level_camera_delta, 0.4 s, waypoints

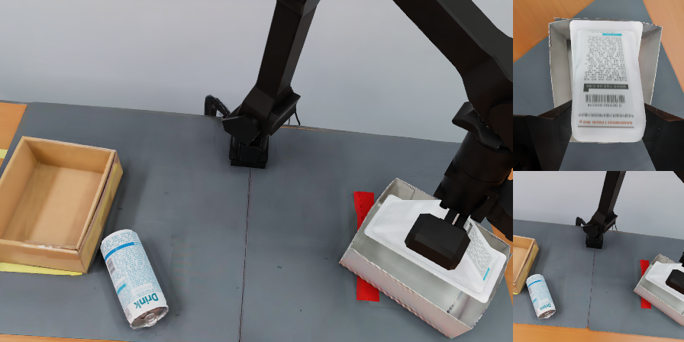R 298 540 297, 8 99 -6, -59 -1 -81, 57. Camera 648, 7 82 57, 100 -9 0

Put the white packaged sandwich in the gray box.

R494534504499500499497
